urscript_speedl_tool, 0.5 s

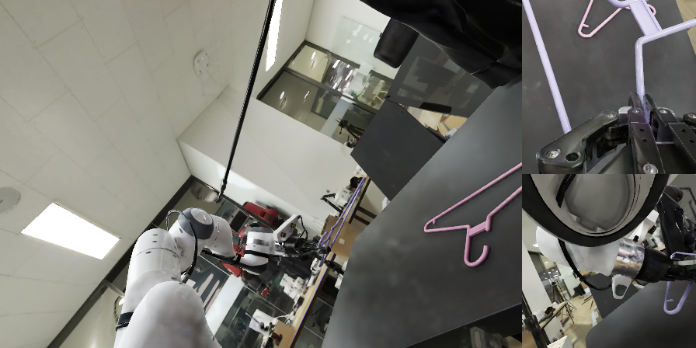R 196 146 959, 19 62 -76, -89 -22 -41, 7. Camera 327, 31 -19 93, 53 85 0

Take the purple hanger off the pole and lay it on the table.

speedl(in_tool([-0.118, 0.024, 0.015, 0.04, -0.22, 0.19]), a=5)
rq_move(255)
